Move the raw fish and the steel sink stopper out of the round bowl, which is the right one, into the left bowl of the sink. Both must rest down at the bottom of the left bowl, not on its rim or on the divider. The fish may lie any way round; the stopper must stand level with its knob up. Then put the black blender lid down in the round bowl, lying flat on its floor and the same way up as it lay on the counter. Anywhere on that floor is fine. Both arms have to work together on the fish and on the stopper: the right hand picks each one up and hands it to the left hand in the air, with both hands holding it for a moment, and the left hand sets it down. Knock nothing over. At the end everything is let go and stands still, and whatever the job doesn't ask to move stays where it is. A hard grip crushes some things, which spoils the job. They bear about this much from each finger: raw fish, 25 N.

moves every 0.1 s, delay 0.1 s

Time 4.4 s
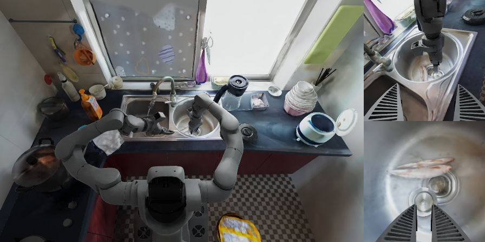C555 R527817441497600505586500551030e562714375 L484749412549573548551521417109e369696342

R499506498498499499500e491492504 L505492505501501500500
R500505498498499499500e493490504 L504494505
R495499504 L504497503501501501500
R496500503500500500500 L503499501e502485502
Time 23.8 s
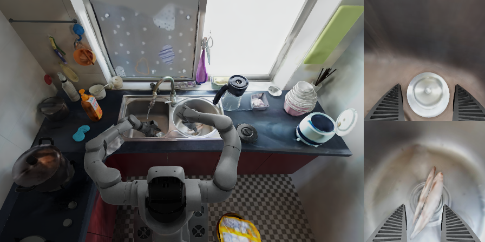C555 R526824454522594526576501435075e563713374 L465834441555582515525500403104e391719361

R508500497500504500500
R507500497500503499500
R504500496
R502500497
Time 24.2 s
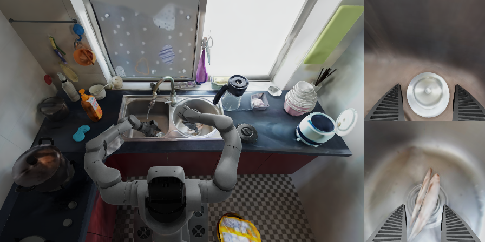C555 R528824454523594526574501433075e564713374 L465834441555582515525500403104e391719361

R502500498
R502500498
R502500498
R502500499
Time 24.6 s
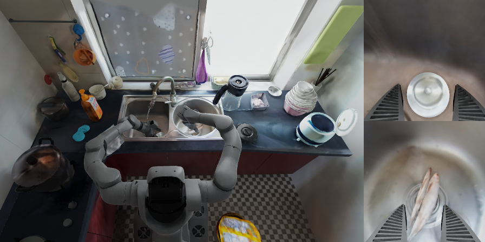C555 R529824453523594526574501432075e564712374 L465834441555582515525500403104e391719361

hold
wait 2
R501502500
R501504501
R501505501
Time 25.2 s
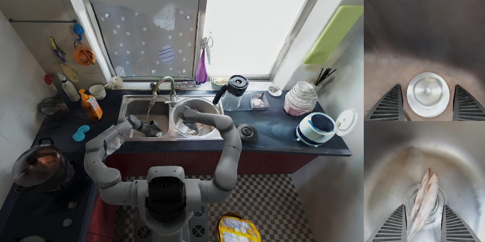C555 R529824453523594526573500432075e564712374 L465834441555582515525500403104e391719361

R500506500500500501500
R500507500
R501507500
R500507500500501500500
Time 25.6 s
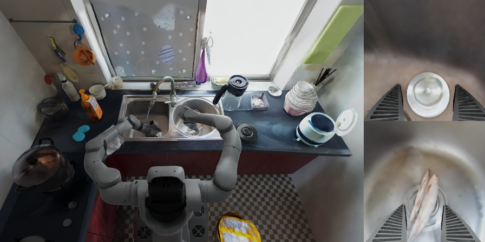C555 R530826454523594526573501431075e564714374 L465834441555582515525500403104e391719361

R500507500e498510498
R500507500500500500496e499511498
R502507500
R502507500
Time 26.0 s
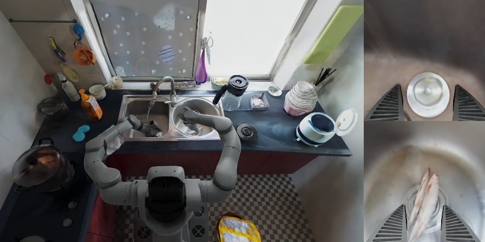C555 R530828454524594526572501430073e563716374 L465834441555582515525500403104e391719361

R501505501
R499505502
R499505503500500500500
R499506503
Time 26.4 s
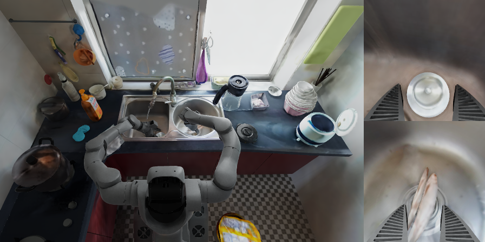C555 R531830454524594525571500430072e563717373 L465834441555582515525500403104e391719361

R498505501
R498505500
R499505501
R498504502e501509497
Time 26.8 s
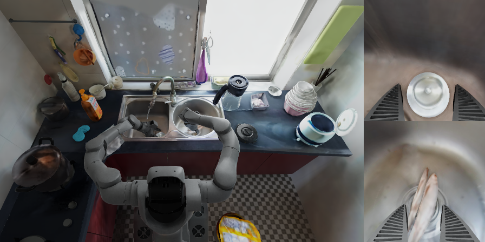C555 R532831455524594525571500430072e562719373 L465834441555582515525500403104e391719361

R498504502e500510497
R502507499
R502507500
R501505502
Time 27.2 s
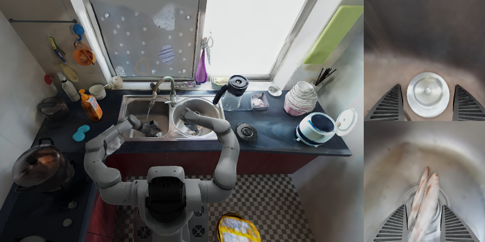C555 R532833455524594525571500430072e561721373 L465834441555582515525500403104e391719361

R499505502
R499506502
R500500500500500500500
hold
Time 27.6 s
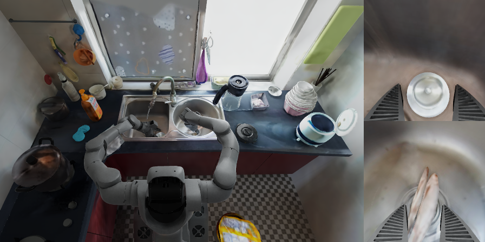C555 R532834455524594524571500430071e561722373 L465835441555582515525500403104e391719361

R500500499
R499499499
hold
R500500500500500500495
R500501500500500500495
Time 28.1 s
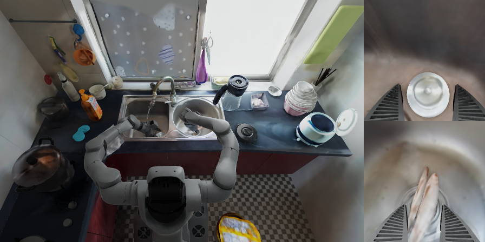C555 R532833455524594524571500429070e561722373 L465835441555582515525500403104e391719361

R500501500500500500493
R500501500500500500493
R500501499500500500493
R500501499500500500493
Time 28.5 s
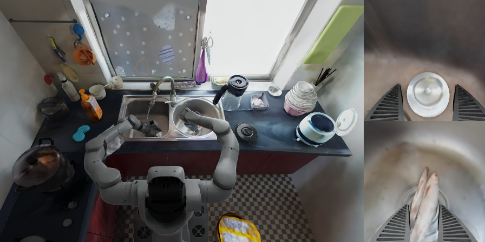C555 R532833455524594524571500429059e561722373 L465835441555582515525500403104e391719361

R500500499500500500493
R500500500500500500493
R500500500500500500494
hold
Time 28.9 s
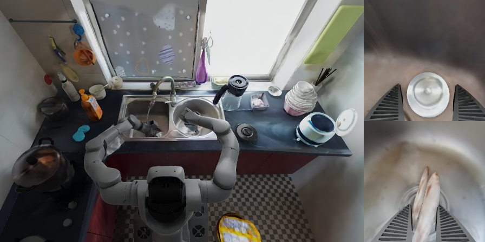C555 R532833455524594524571500429050e561721373 L465835441555582515525500403104e390719361

hold
hold
R500487500500498500495 L497490499
R500473500500497500506 L494480498
R501466502500494500500 L490474499
